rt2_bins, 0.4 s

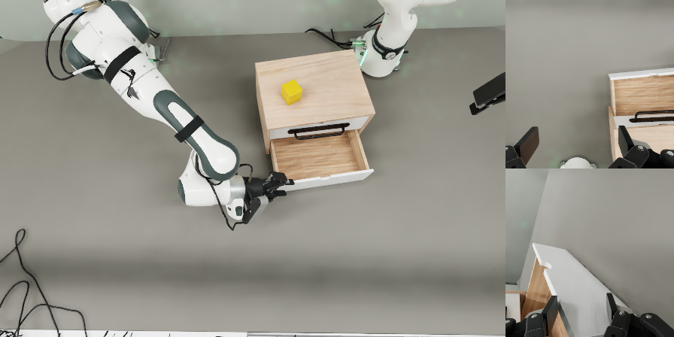R 565 116 85, -16 86 -49, 40 -40 -83, 57. L 525 478 486, -8 2 -100, 5 -100 -3, 89. Camera 797 34 930, -34 -4 -94, 0 100 -4

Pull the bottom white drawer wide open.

0 126 132 166 123 127 137 116 128 128 128 128 128 128 1
